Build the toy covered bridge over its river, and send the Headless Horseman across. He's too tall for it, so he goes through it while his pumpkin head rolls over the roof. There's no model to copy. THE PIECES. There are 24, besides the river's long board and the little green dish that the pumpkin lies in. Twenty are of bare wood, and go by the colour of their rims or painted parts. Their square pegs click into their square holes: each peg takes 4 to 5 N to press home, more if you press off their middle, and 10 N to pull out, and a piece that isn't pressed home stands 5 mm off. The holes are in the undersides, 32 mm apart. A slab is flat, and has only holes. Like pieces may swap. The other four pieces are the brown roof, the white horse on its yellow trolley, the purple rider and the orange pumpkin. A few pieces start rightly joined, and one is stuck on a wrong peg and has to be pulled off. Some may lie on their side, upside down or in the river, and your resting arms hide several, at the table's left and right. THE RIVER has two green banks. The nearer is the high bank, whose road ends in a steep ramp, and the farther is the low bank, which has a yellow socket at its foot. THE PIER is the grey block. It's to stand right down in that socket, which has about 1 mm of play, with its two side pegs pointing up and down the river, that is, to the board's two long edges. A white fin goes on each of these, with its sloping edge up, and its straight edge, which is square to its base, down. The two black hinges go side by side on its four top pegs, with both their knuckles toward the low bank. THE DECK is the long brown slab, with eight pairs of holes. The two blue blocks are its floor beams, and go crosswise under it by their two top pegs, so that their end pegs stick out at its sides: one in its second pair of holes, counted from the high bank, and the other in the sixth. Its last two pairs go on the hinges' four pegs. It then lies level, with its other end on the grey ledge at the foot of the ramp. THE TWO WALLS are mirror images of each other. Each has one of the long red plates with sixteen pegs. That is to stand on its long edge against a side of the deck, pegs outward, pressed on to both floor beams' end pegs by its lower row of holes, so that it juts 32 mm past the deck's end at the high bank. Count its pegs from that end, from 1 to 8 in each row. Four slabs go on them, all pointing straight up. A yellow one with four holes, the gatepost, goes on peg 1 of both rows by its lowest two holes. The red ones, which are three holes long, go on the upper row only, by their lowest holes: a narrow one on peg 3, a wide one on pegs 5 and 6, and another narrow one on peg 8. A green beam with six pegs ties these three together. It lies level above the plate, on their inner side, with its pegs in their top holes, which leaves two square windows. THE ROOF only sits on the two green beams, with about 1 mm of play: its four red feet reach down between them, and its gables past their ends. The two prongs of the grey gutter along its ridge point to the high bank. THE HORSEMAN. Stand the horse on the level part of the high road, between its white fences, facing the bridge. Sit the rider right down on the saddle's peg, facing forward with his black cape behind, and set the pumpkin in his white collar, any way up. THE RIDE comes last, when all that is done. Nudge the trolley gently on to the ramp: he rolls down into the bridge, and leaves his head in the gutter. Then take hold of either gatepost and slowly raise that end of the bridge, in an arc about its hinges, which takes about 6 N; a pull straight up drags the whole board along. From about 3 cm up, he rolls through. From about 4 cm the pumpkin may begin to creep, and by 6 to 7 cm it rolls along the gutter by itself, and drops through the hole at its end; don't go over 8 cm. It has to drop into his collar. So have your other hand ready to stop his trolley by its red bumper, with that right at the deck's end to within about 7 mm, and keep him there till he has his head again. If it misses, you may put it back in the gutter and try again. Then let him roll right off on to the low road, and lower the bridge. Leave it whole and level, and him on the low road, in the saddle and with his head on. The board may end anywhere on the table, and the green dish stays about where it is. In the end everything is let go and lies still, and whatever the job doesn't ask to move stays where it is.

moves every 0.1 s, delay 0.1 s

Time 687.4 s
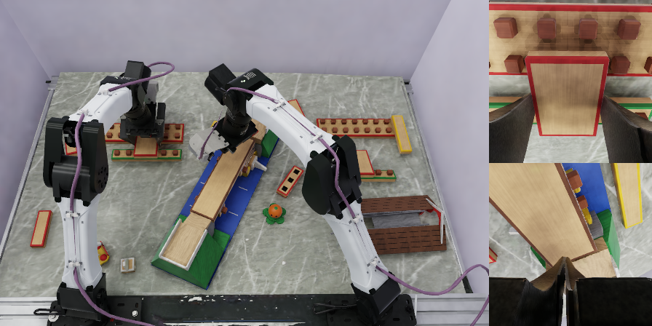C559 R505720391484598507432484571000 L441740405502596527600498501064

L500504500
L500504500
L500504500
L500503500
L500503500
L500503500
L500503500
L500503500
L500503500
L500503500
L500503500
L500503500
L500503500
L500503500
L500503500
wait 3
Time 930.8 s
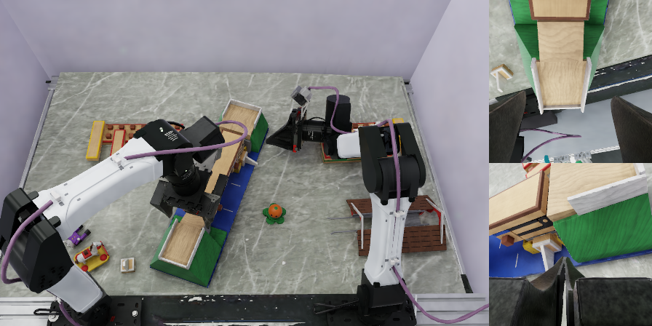C559 R524730403404519523529547583000 L479709334511599505595491470086

L490514488494503510500
L489512489494502509500
L489511489495502509500
L489511489495501509500
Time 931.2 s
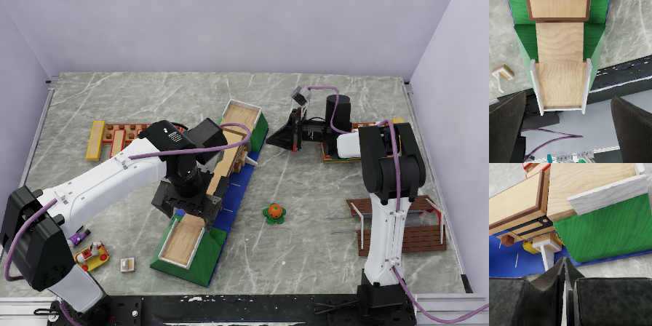C559 R524730403404519523529547583000 L479709334509599504595493468086

L489511489495501509500
L489510489494501508500
L490509489494501508500
L491506491496500506500
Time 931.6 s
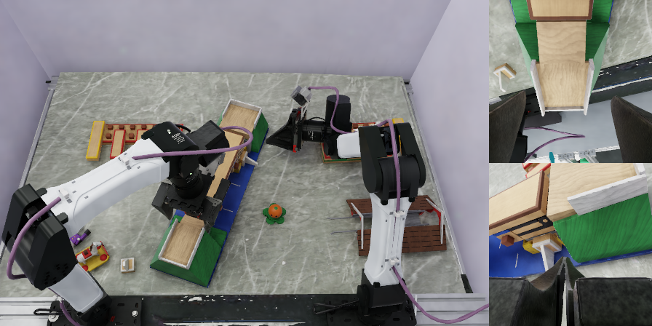C559 R524730403404519523529547583000 L478711333505600502594496468086

L494502494498500503500
L496500497
L499499499
L500498501
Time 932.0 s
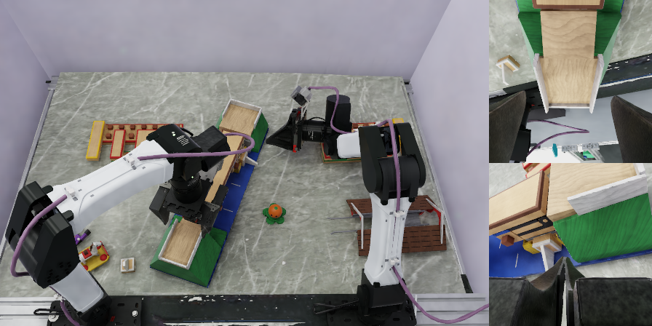C559 R524730403404519523529547583000 L476712331501600499594499467086

L501498501
L501498501
L501498501
L501498501
L501498501
L501498501
L501498501
L501498501
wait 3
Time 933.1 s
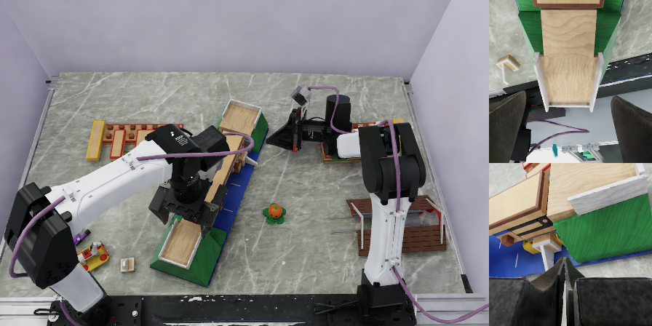C559 R524730403404519523529547583000 L477712331502600500594498467086

hold
L500505502
L500510503
L500514502
L501515501
L501513502
L502512502
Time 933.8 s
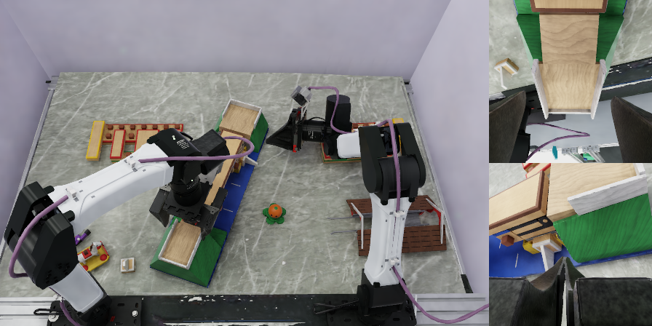C559 R524730403404519523529547583000 L476716331502600499594498467086

L502511502
L501512502
L501510502
L501508502
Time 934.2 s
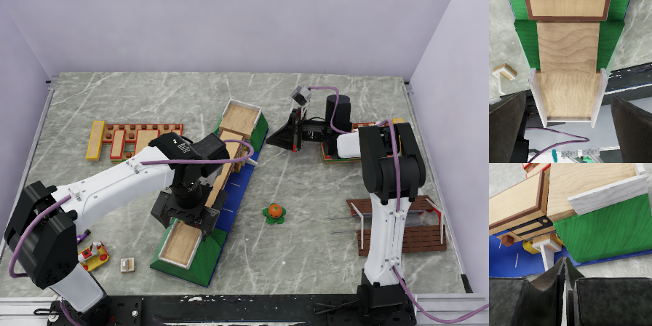C559 R524730403404519523529547583000 L476719331502600500594498467086

L501505502
L501504501
L500504501
L499504500
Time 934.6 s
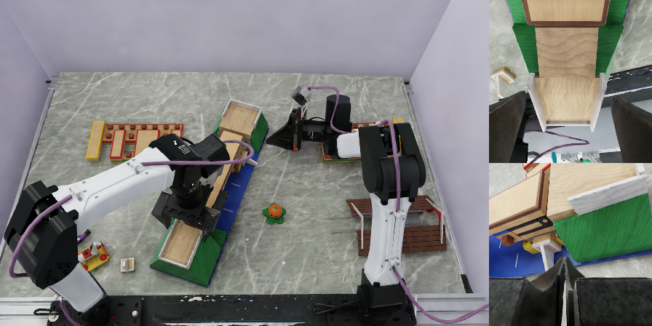C559 R524730403404519523529547583000 L477719332503600501594498467086

L499503500
L499503500
hold
hold
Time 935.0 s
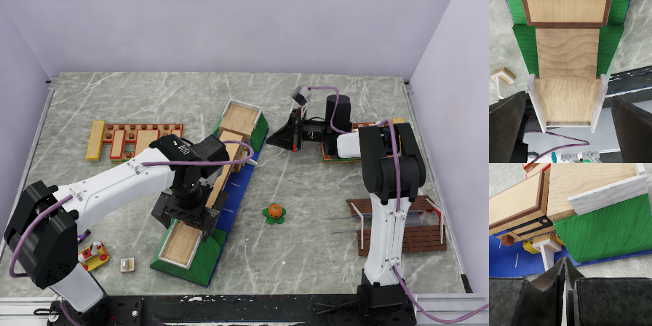C559 R524730403404519523529547583000 L477719332503600500594498467086

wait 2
L500501499499500501494
L500501499499500501494
L500501500499500501487
L500500500499500500487
L500499500500500500487
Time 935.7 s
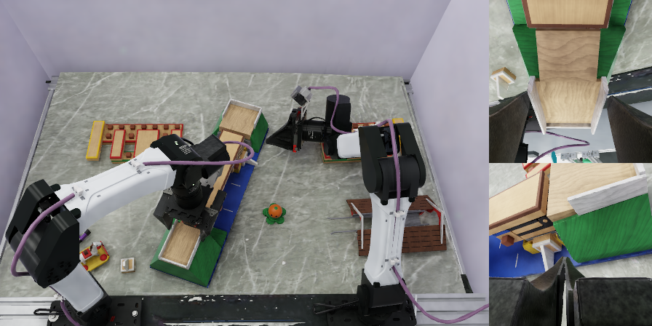C559 R524730403404519523529547583000 L477720332502600500594498467071

L500498500500500500487
L500498500500500500487
L500498500500500500494
L500498500500500500494
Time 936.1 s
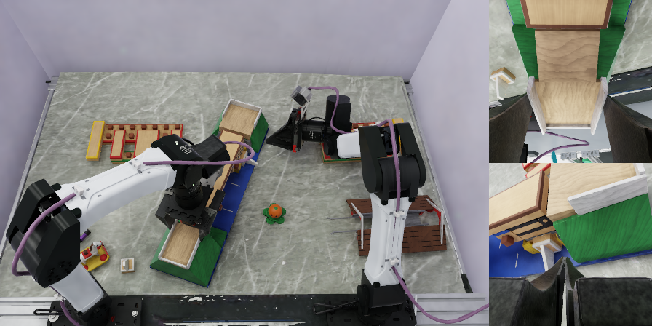C559 R524730403404519523529547583000 L477720332502600499594498467071

L504497502502500498494
L509496504503500496504
L513496506504500494500
L516496508505500493500
L519495510506500491500
L521495512506499490500
L529494514507498489500
L537494515507496488500
L545493516508495487500
L552492518508493486500
L558492518509492485500
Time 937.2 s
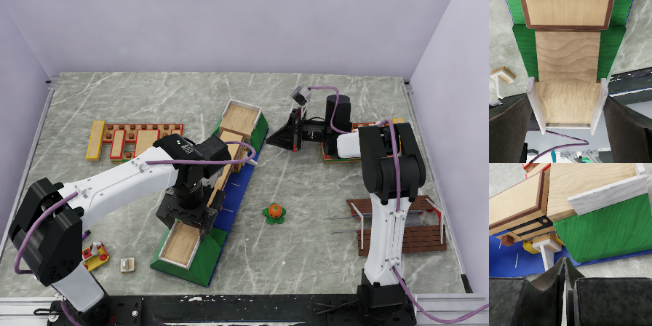C559 R524730403404519523529547583000 L478720332500600499595500468071

L561491518509491483500
L562491519509491482500
L563490519509491482500
L564490520510490482500
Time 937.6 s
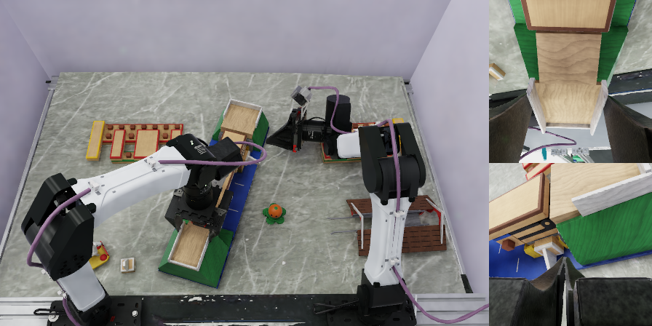C559 R524730403404519523529547583000 L483720331499600498596501473071

L564490520510490482500
L500500500500500500500
L500500500
L497500501
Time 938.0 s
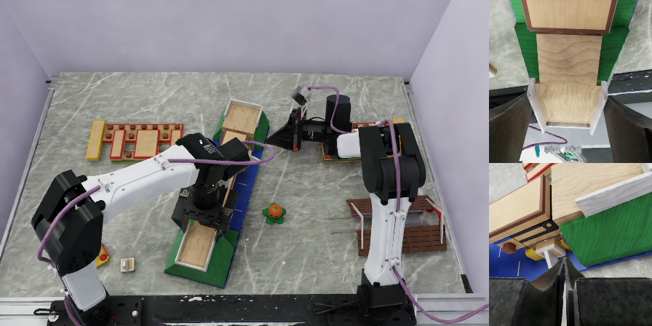C559 R524730403404519523529547583000 L485720331498600497597502475071

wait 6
L503500502502501497500
L507500504502501496500
L511499505503501494500
L515499507504501493500
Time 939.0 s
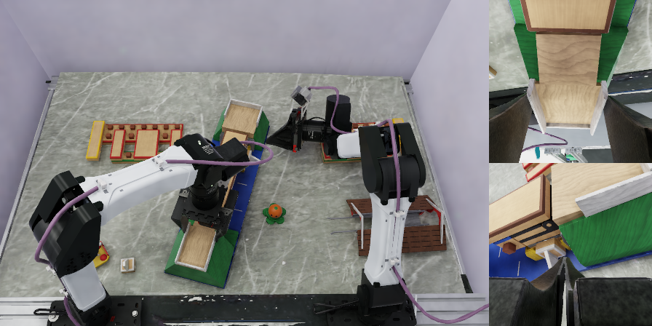C559 R524730403404519523529547583000 L485720331499600497597501475071

L518499509505500492500
L521499510505500491500
L527498512506499490500
L534498515506497489500
L541497517506496488500
L547496519507494487500
L552496520507493487500
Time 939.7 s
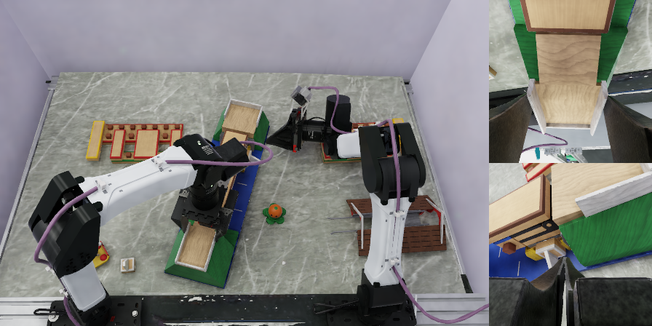C559 R524730403404519523529547583000 L485720331499600497597501475071

L557496521507492486500
L560495522508491486500
L562495523509490485500
L562495523509490484500
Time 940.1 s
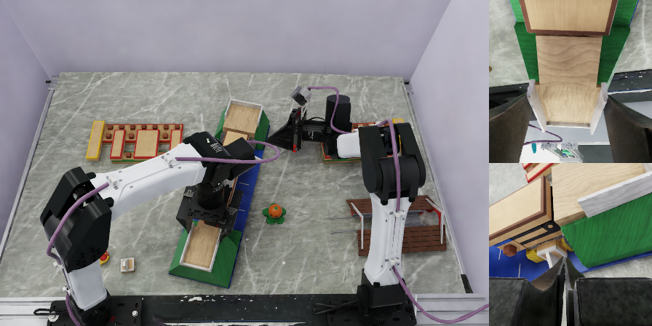C559 R524730403404519523529547583000 L488721331496600494597503478071

L562494524510490484500
L558494524510491484500
L554494524511492484500
L550494524511493483500
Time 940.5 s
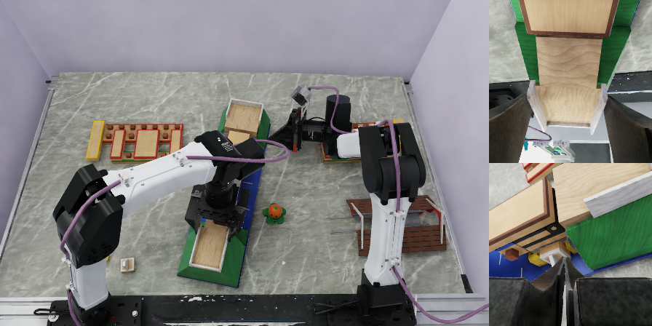C559 R524730403404519523529547583000 L492721331496600493598503481071

L547494524511494483500
L541495521510494486500
L535496519509494488500
L531497517508494490500
L531497517508494490500
L528497515507494492500
L526497514506494493500
L523497512505494494500
L521497511505494495500
L518497509504494496500
L517498509504494497500
L517498509504494497500
L517498509504494497500
L517497509504494497500
L517498509504494497500
L516497509504495496500
